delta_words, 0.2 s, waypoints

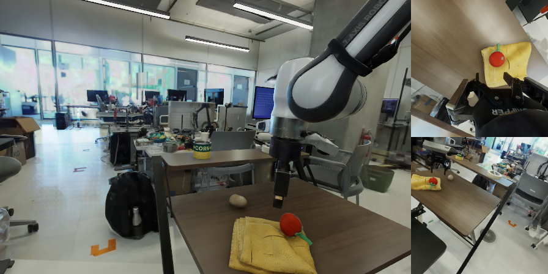R 204 244 487, -1 100 1, -36 0 -93, 71. Camera 335, 1 18 98, 100 -6 0

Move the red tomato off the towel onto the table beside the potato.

R right 18 up 7 near 23 cw 2 open 5
